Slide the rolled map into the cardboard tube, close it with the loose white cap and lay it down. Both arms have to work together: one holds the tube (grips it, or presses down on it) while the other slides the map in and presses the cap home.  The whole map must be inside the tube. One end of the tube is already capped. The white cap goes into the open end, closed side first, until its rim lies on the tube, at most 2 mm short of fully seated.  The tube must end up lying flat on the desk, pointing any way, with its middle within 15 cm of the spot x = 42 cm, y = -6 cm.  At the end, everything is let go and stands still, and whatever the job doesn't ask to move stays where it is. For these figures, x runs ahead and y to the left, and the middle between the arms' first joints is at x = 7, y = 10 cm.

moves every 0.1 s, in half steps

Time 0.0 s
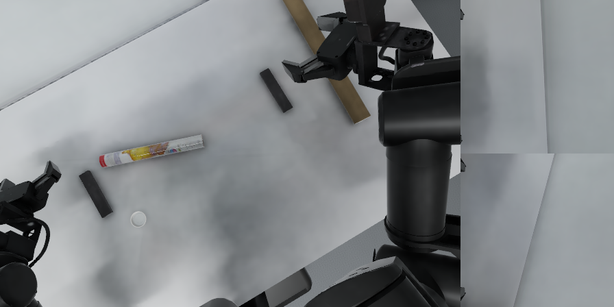C583 R531621320435558549561502579107e575608214 L377659259471561574592497538107e430621145

R504506507498502500465 L506498501498508501460
R506512516497504497465 L510498502495516503460
R512520526495506495473 L517494504490530506464e423486478
R514526533495508495491 L523494506487540509484e402478479
R518534544492512492500 L525490506484550513495
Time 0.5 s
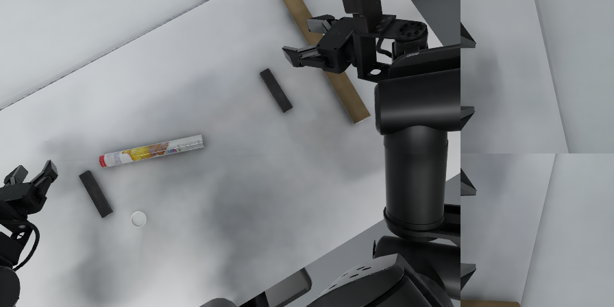C583 R534626326440563550566502575072e575608219 L382658260488566574599503514063e415617142

R521540549490512491500 L535492507482556512500
R523542557490512491500 L531490508482558514500
R527548563488516489500 L532492506480558514500
R527548565488516489500 L532492506480556514500
R525548564488516491500 L532492506482556514500
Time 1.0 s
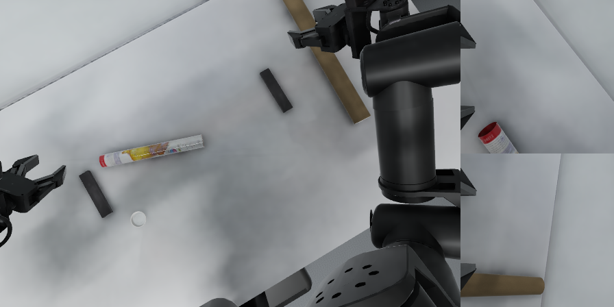C583 R541639341453573550576503565072e573606234 L391656261517578560591511461063e389606147

R527550565486516488500 L535498507482558514500
R525548564486516488500 L539502508482558514500
R525546564488516489500 L547506510482558512500
R526546562488514489500 L549510510481558512500
R523540555490512491500 L553518511482556514500
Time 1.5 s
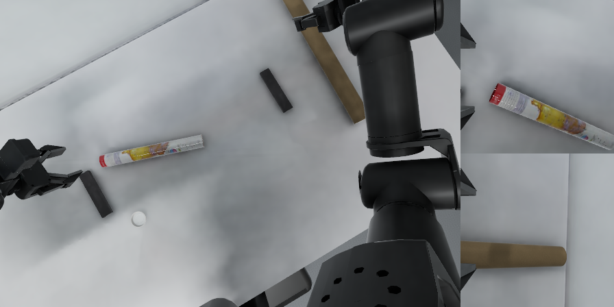C583 R549652356468583547584502554072e567602250 L404658262533589532556508418063e378596162

R520534552492512492500 L561520513484556513500
R516528541493510494500 L558522508483548510500
R512520534495508495500 L547520510487538509500
R510514525497506495500 L533514508492526506500
R504508517497504497500 L521510505495518505500
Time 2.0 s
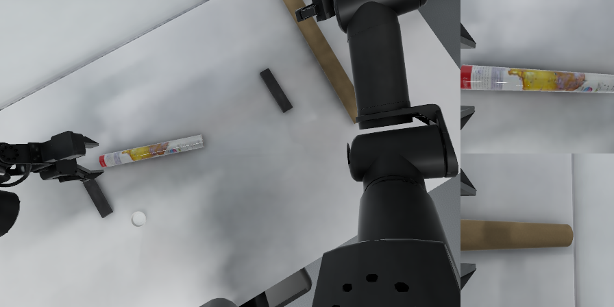C583 R552658365476586544588500547072e562598261 L416662264534594509523501403063e380595177

R504504509 L508506502497508503500
R503500505
hold
hold
hold
R506514500 L500512500
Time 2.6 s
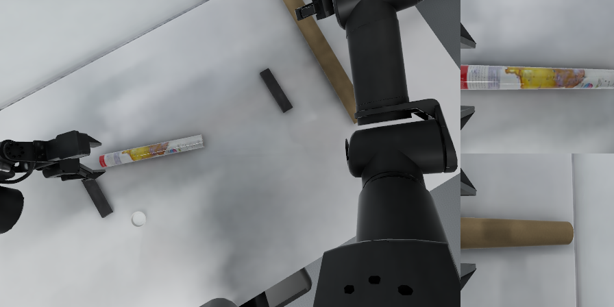C583 R552659366477587544588500547072e561597262 L417663264533594508521500402063e380595179

R511530499 L500522500
R509544496 L502534499
R505550495500502500500 L502540499499502498500
R500550498 L503542497
R499548498 L500540498
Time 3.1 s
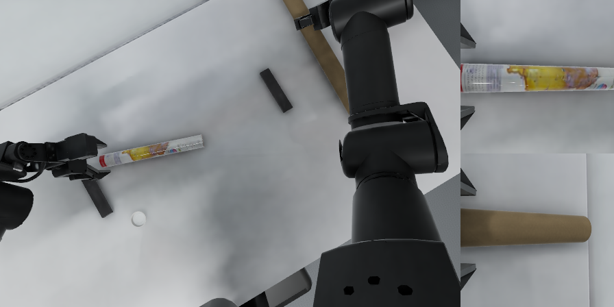C583 R554670366477586545589499546072e559598262 L416672264534594507520500402063e382597180

R499538498 L502532499
R499532498 L502524499
R498518500 L502512500
R498506500 L502504500
hold
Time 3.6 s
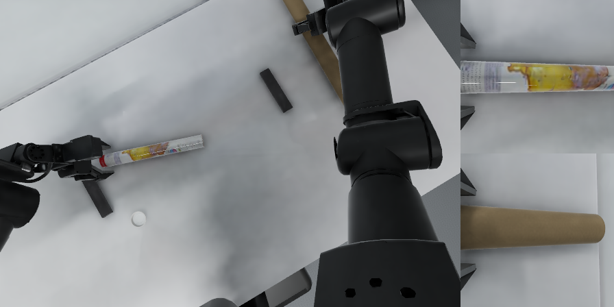C583 R554675366477587545589499546072e557598263 L417676264534594507521499402063e384598180

hold
hold
R498502500500500502460 L502500500502500500460
R498502500500500502460 L500500500500500500460
R498500500500500500460 L500500498500500500460
R500500500500500500460 L500500500500500500467
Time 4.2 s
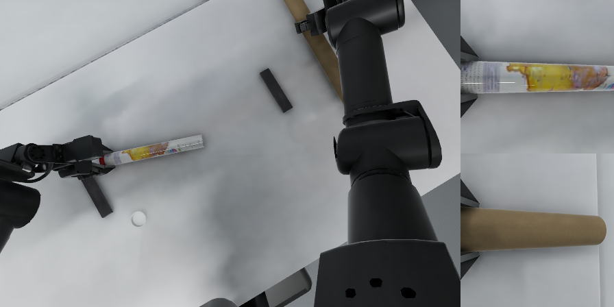C583 R554675366477587545589500546046e557598263 L417676264534594507520500402034e384598180

R500500500500500500460 L500500500500500500467
R500500500500500500460 L500500500500500500467
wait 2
R500480500 L500492500
R500462500 L500482500
R490436489502494500490 L500470500
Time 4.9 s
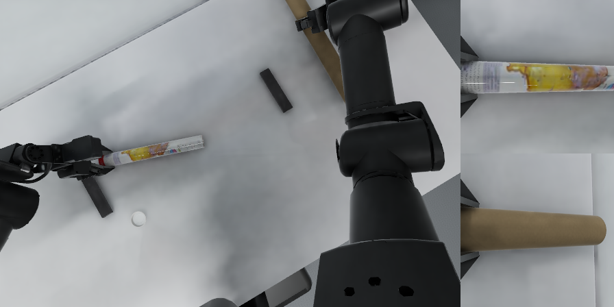C583 R553670365476587544588500547046e559599261 L417674264534594507520499402034e383598179

R480424474502486500490 L498462501
R453442441502470499490 L492452500
R433466413500460498490 L486446498
R423484396498454500490 L468448490502496500490
R425484396500454498490 L453452482
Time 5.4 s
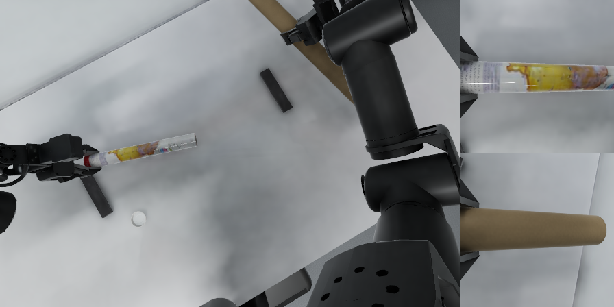C583 R538658346464586535570500572046e570601248 L412662262534594507522500402034e378594176

R423484398500454498490 L440460475500496500490
R421484395498452500490 L439466472500496500490
R423480398500452498490 L437468472500494500490
R423482398500454498490 L437468472
R421482397500454500490 L437468472502496500490
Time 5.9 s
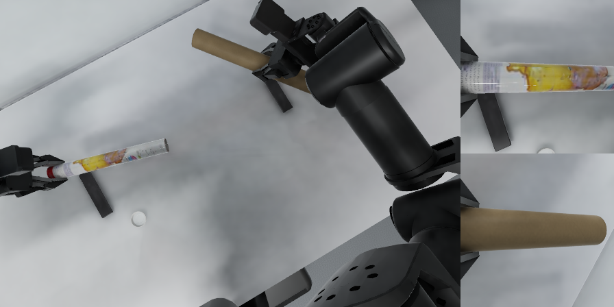C583 R517653320452586517534500594046e580599239 L396653254534594508525500403034e371587166

R421480397500454500490 L437468472502494500490
R423480398500452498490 L441472471
R421480397500452498490 L443472473500496500490
R422480400500454500490 L448476477
R422480402500454500490 L453478480500496502490
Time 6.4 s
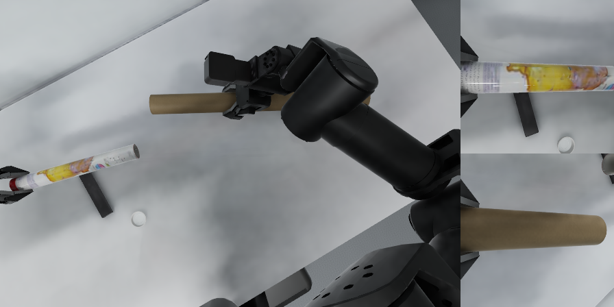C583 R496648294450587496492500600046e584595240 L382646248533594510529500404034e367581158

R432482417500460500490 L465484483
R442482429500466500490 L472486487500496500490
R459488450502476500490 L480490491
R473490468502484500490 L484494492
R487494486500492500490 L493498496
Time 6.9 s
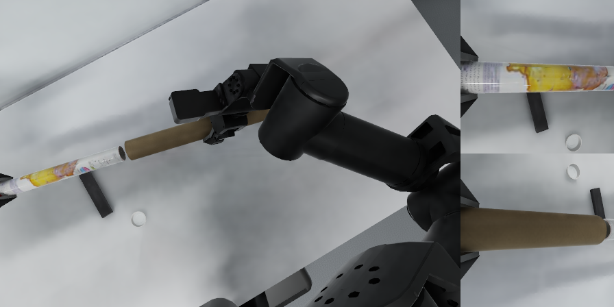C583 R485645280452587485470500595046e582594245 L377644245532594511531500405034e366578155

R495496497 L496498499
hold
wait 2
L510496501
L522494503
L529496507
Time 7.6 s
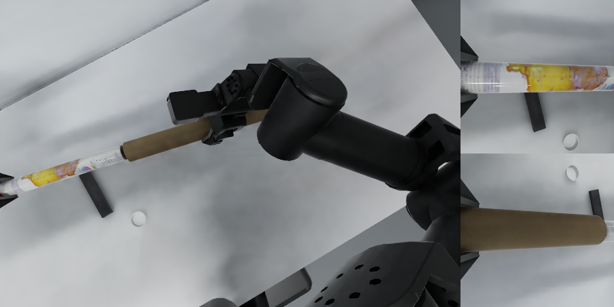C583 R485644280452587485469500595046e582594245 L379643245532594511531500405034e366578155

L529500507
L539502510
L548502514
L573502523
L590500529
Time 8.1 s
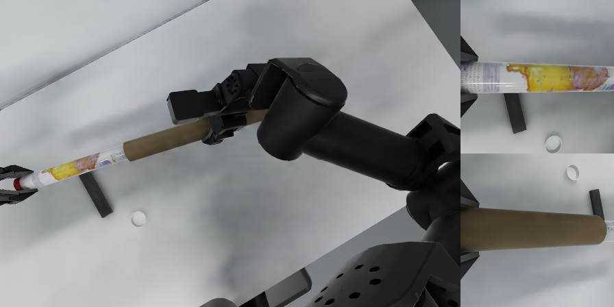C583 R485644280452587485469500595046e582594245 L391643249532594510532500405035e368582160

L601498532
L601498532
L604500530
L606498531
L606498531
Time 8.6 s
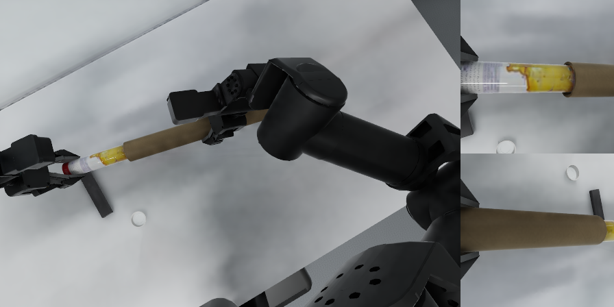C583 R485644280452587485469500595046e582594245 L417643258532594511532500405035e375590173

L604498530
L594500528
L586500526
L562500518
L540500512
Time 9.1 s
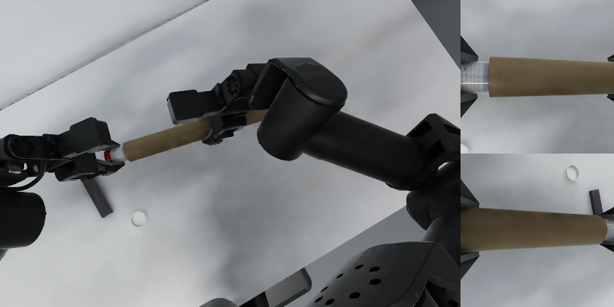C583 R485644280452587485469500595046e582594245 L437643264533594510531500405035e384595186

L519500507
L505500503
hold
hold
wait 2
L500500500500500500527
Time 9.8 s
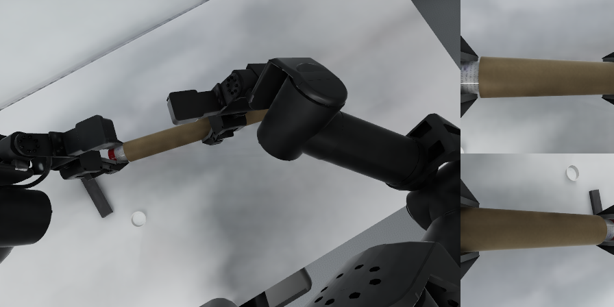C583 R485644280452587485469500595046e582594245 L439643265533594510531500405036e385595188

L500500500500500500527
L500500500500500500522
L500500500500500500506
hold
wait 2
L485502494
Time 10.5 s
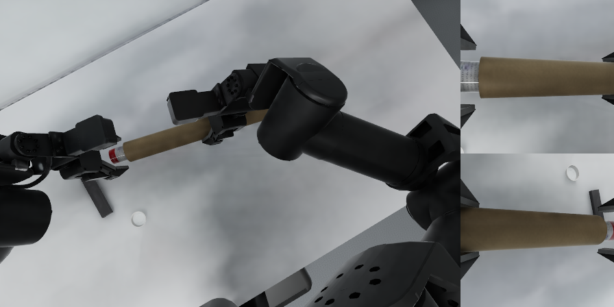C583 R485644280452587485469500595046e582594245 L438643265533594510531500405059e384595187

L469502490
L447502480
L435502471
L459524440499508504500
L494544416498518508500
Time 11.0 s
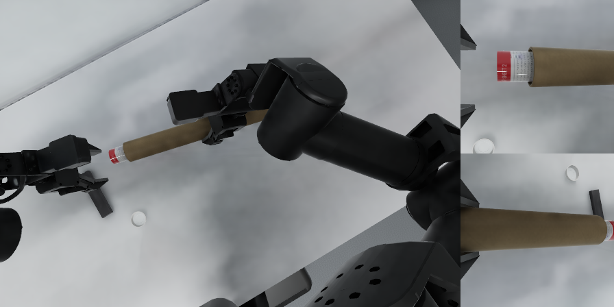C583 R485644280452587485469500595046e582594245 L427646256531595509527501404059e378593176

L527558402496524509500
L537560402498524510500
L543558402498524508500
L541556403496522507500
L535548418496518507500
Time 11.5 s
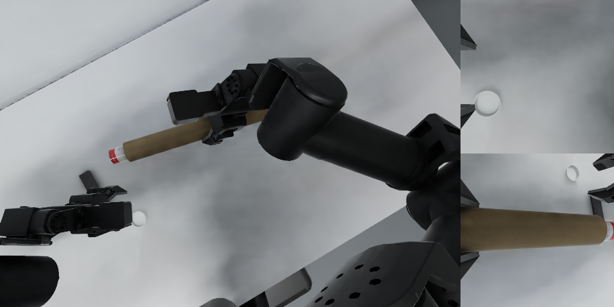C583 R485644280452587485469500595046e582594245 L436660233523597503507501400059e377595165

L530540431497516505500
L520526453497510503500
L512518468498506501500
L506508485
L502502492
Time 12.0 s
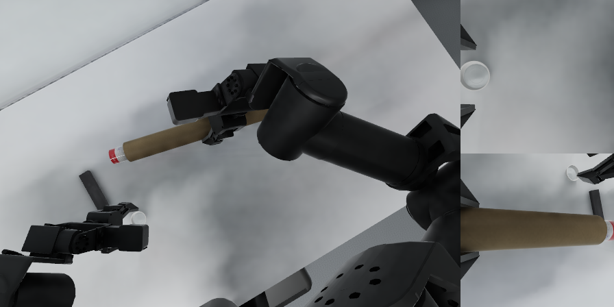C583 R485644280452587485469500595046e582594245 L439666224521598500500500400059e377595161

hold
hold
L502508499500502500460
L500516500500502500460
L498522500500500500460
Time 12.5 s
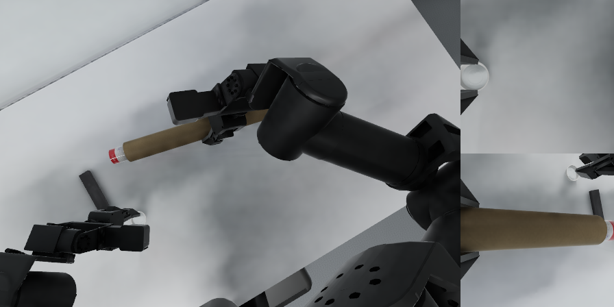C583 R485644280452587485469500595046e582594245 L439668224521598500499500400022e377596161

L500522500500500500472
L500522498498500500485
L500522498
L498520500499500504500
L498518500500500506500
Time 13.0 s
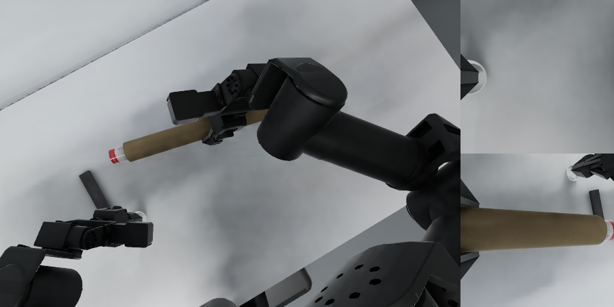C583 R485644280452587485469500595046e582594245 L439673224519598500499500400000e379597162

L499516498500500508500
L496512499498500508500
L499510498498500510500
L496508501499500512500
L503508497499500512500
